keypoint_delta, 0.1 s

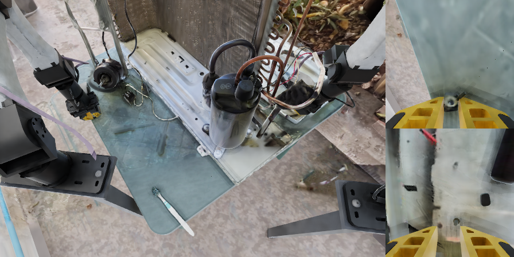R 318 690 421, -24 95 20, 71 3 70, 19. L -414 710 424, 0 100 -1, 91 0 42, 11. Camera 722, -6 89 45, 100 7 0

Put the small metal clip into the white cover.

R509459514496499499502499505 L496492509493499506502499510
